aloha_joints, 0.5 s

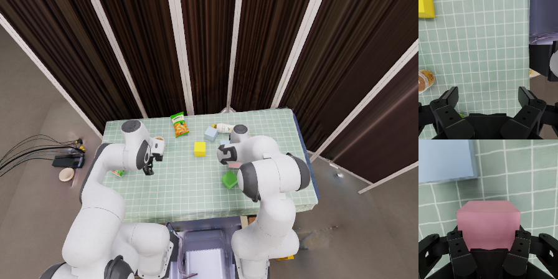R joints 5 15 3 -138 -2 152 -32, 487 -174 74, -1 0 -100, -4 -100 0, 57. L joints 0 -40 0 -153 -1 113 45, 331 250 310, -1 -1 -100, -100 -1 1, 85. Camera -88 -48 1246, 52 3 -85, 3 -100 -1
[0.008, -0.696, -0.002, -2.678, -0.010, 1.969, 0.788, 1.00, 0.091, 0.255, 0.060, -2.414, -0.038, 2.654, -0.566, 0.66]

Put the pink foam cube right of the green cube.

[0.008, -0.696, -0.002, -2.678, -0.010, 1.969, 0.788, 1.00, -0.047, 0.064, 0.003, -2.706, -0.003, 2.760, -0.792, 0.19]
